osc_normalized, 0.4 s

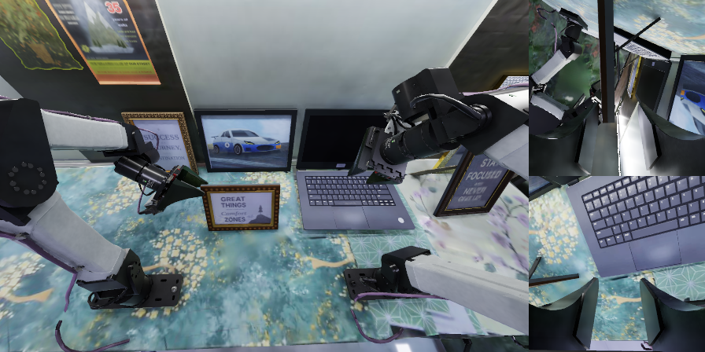R 213 -246 200, 49 7 -87, -30 -92 -25, 47. L 224 174 132, -20 -81 -56, 93 2 -37, 44. Camera -72 11 555, 63 -3 -78, -3 -100 1

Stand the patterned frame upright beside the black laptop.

[0.001, 0.001, 0.000, 0.000, 0.000, 0.000, -0.10, 0.034, 0.095, 0.297, 0.053, -0.090, 0.142, -0.03]
